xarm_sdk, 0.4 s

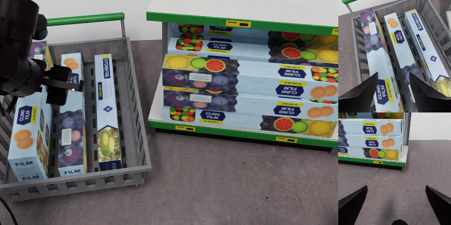R 240 -314 111, 97 -4 -26, -4 -100 -1, 92. L 471 196 183, 65 -2 -76, -19 -97 -14, 49. Camera -48 18 617, 71 -6 -70, -8 -100 0
right.set_servo_cartesian([240.2, -313.8, 110.8, -177.8, -74.9, -4.3])
right.set_gripper_position(850)
left.set_servo_cartesian([471.1, 195.7, 182.8, -169.4, -39.7, -17.8])
left.set_gripper_position(458)

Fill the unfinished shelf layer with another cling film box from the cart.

right.set_servo_cartesian([240.2, -313.8, 111.1, -177.8, -75.0, -4.4])
left.set_servo_cartesian([470.8, 214.7, 180.7, -175.6, -35.1, -5.3])
left.set_gripper_position(469)
